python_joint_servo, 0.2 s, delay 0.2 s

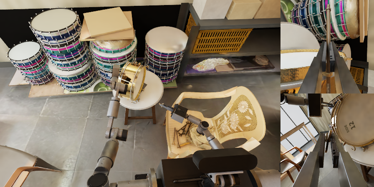R joints 122 -93 -111 -57 103 38 -62, 533 30 365, 55 84 1, 71 -46 -53, 9. L joints -143 -97 100 -50 11 46 -95, 826 350 416, 86 0 -51, 50 -20 84, 5. Camera -46 230 1328, 58 -4 -81, -7 -100 1
right.servo_j([2.129, -1.615, -1.938, -0.997, 1.791, 0.663, -1.087])
right.gripper.move(0.009)
left.servo_j([-2.493, -1.693, 1.743, -0.879, 0.186, 0.796, -1.661])
left.gripper.move(0.005)

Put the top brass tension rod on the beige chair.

right.servo_j([2.133, -1.613, -1.934, -0.989, 1.798, 0.668, -1.092])
right.gripper.move(0.000)
left.servo_j([-2.513, -1.692, 1.748, -0.818, 0.256, 0.761, -1.717])
left.gripper.move(0.000)
